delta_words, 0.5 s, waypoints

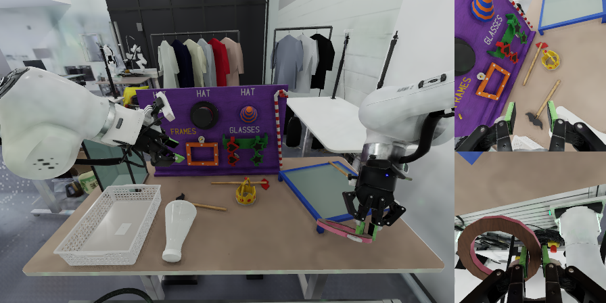R 327 429 340, -29 80 -52, 94 14 -31, 18. L -153 269 499, 51 66 56, 37 42 -83, 46. Camera 558, -2 48 88, 100 4 0

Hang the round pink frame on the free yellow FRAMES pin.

R left 125 up 44 away 11 tipnear 28 cw 16 tipleft 9 close 18 L right 36 down 4 away 5 tipaway 0 open 1
